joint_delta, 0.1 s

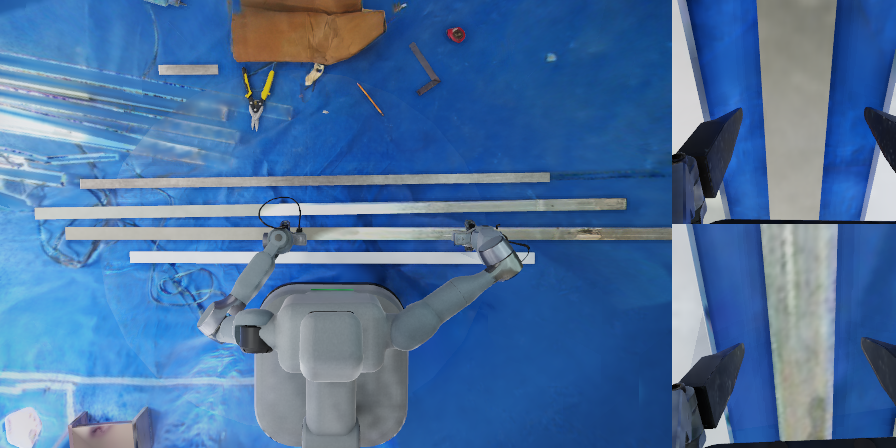R joints 20 35 -142 76 34 7 -6, 233 -537 51, 0 0 -100, 100 0 0, 77. L joints 72 -60 2 -101 62 33 73, 234 178 51, 1 0 -100, -100 1 -1, 77. Camera 387 -6 2408, -5 -1 -100, -1 -100 1

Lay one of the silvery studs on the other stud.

R493499502483501513494501 L504473482506530483516501
